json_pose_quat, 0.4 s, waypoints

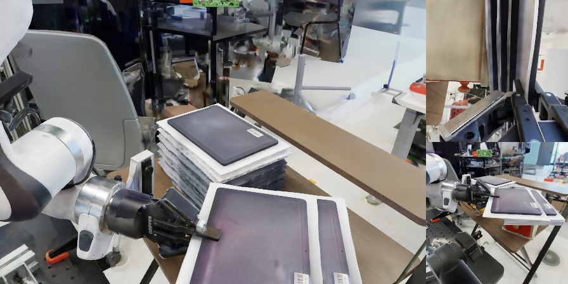R 472 -105 157, 60 -80 -9, 6 -7 100, 14. Camera 240 -432 572, 50 70 -51, 81 -58 0
{"arm": {"position": [0.472, -0.105, 0.157], "rotation": [0.640, 0.700, 0.237, 0.210], "gripper": 0.014}}

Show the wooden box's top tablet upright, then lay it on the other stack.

{"arm": {"position": [0.475, -0.103, 0.182], "rotation": [0.682, 0.656, 0.223, 0.236], "gripper": 0.000}}
